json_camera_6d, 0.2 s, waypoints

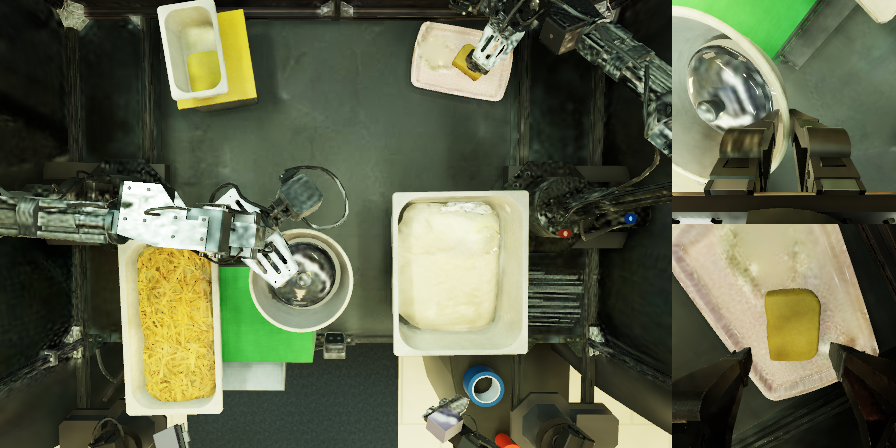R 304 -359 773, -9 -9 99, 58 -81 -2, 62. L -105 32 618, 13 10 99, -64 -75 16, 8. Camera 871, 0 5 -100
{"right": {"position": [0.304, -0.359, 0.773], "rotation": [-0.807, -0.577, -0.125, 0.584, -0.812, -0.021], "gripper": 0.062}, "left": {"position": [-0.105, 0.032, 0.618], "rotation": [-0.760, 0.649, 0.034, -0.637, -0.754, 0.161], "gripper": 0.008}}

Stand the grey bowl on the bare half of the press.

{"right": {"position": [0.304, -0.359, 0.774], "rotation": [-0.810, -0.574, -0.124, 0.580, -0.814, -0.022], "gripper": 0.062}, "left": {"position": [-0.125, 0.092, 0.611], "rotation": [-0.925, 0.380, 0.007, -0.375, -0.914, 0.155], "gripper": 0.000}}
